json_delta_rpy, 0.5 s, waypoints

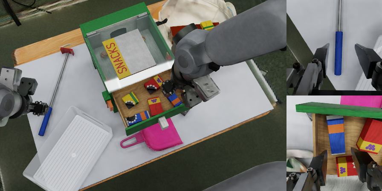R 414 -164 145, 18 5 -98, -24 97 0, 39. L 534 226 84, 27 -16 -95, -52 -85 0, 41. Camera 107 48 979, 36 -14 -92, -37 -93 0

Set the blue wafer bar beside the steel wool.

{"right": {"position": {"x": -3.8, "y": -0.5, "z": -28.3}, "rotation": {"roll": -0.1, "pitch": 0.7, "yaw": 0.0}, "grip": 0.15}, "left": {"position": {"x": -0.2, "y": 0.1, "z": 0.0}, "rotation": {"roll": -0.1, "pitch": 0.0, "yaw": 0.0}, "grip": 0.48}}
